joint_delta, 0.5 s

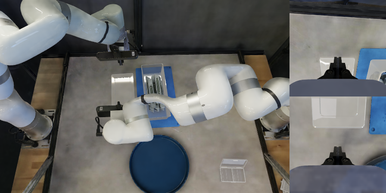R joints 12 60 -4 126 -10 67 103, -65 153 35, 20 1 -98, 5 -100 0, 0. L joints 39 16 1 59 -10 46 137, 302 164 76, -12 -1 -99, 4 -100 0, 0. Camera -323 60 978, 43 -1 -90, -3 -100 -1

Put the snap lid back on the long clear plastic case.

R445483533462541467450500 L479520505460528416469500
